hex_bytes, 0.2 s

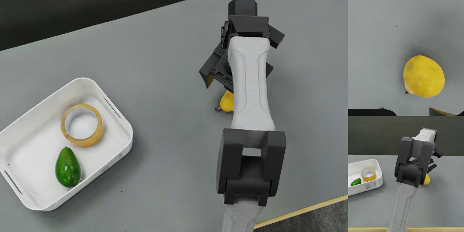R 109 956 387, 4 100 7, 80 1 -60, 74. Camera 1040, 0 94 33, 100 0 0

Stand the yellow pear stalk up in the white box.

80181680076287944F000
